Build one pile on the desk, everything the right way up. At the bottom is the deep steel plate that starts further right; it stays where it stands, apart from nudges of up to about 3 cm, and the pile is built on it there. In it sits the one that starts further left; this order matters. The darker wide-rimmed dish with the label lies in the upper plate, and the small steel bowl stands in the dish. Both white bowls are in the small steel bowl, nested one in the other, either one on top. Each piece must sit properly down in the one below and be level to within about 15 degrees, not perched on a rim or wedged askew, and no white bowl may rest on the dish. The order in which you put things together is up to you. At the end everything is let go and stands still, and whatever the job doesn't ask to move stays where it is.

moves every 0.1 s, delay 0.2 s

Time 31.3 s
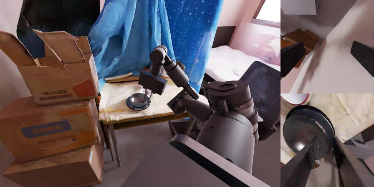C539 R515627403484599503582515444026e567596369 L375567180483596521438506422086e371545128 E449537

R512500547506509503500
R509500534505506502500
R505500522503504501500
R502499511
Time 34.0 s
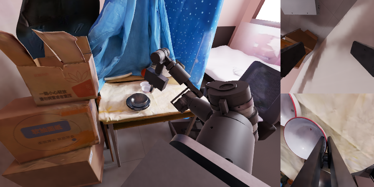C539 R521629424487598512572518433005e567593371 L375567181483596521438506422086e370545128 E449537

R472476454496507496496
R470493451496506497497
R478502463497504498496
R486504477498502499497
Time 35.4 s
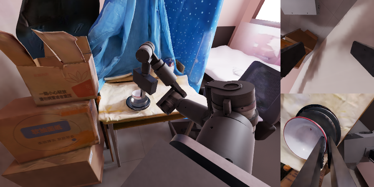C539 R506626396494600506563508422005e552596368 L375567180483596521438506422086e371545128 E449537

R501516499e512504499
R499508501500500500514e508498502
R498501504500500500511
R498499502
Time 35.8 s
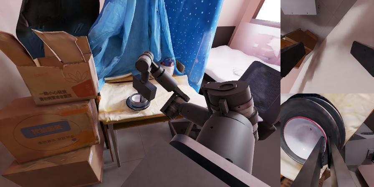C539 R506633395495600507563509422012e555599366 L375567180483596521438506422086e371545128 E449537

hold
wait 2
R501490500
R502481500
R504484512501501501511
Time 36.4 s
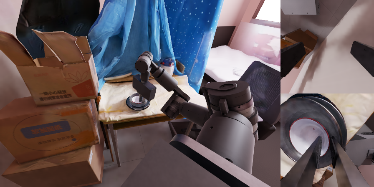C539 R505631396495600507563509423015e555597368 L375567180483596521438506422086e371545128 E449537

R506489524503503501511
R511495541506505502500
R515500556507505503500
R517501562508506503500
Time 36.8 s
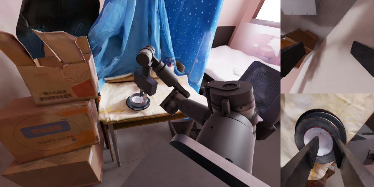C539 R508627406493599511560513421026e556594370 L375567180483596521438506422086e371545128 E449537

R517501562508507503500
R516501560508507503500
R515501557508506503500
R511500541505504502500
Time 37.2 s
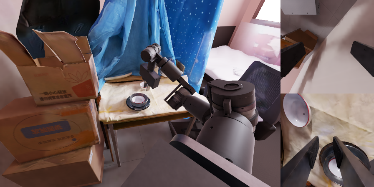C539 R516628436490596525550527418026e562589373 L375567180483596521438506422086e371545128 E449537

R507500526503503501500
R503500512
R501499503
hold
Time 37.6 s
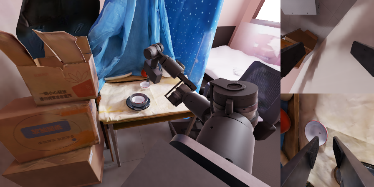C539 R519628446490595530547531417026e562586374 L375567180483596521438506422086e371545128 E449537

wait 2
R499507501
R498514502
R498520503
R498523503499500499500
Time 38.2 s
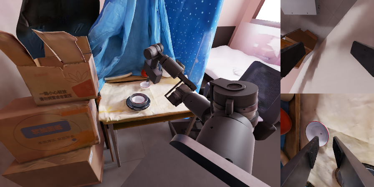C539 R519632447490595530546531417026e562587373 L375567180483596521438506422086e371545128 E449537

R498520503
R498515504
R499512504
R499512503
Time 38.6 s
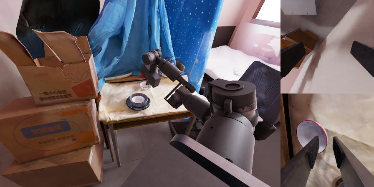C539 R518639448491595530547530417026e561589373 L375567180483596521438506422086e371545128 E449537

R499507502500500500474
R499501500500500500474
hold
hold
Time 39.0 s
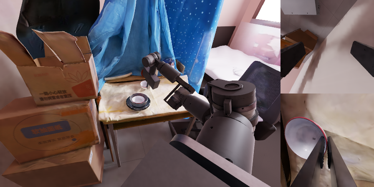C539 R518642449491595529547530417004e561589372 L375567180483596521438506422086e371545128 E449537

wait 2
R498494493498500500497
R496489485496500500497
R491479472493500499497
R488470461490500498497
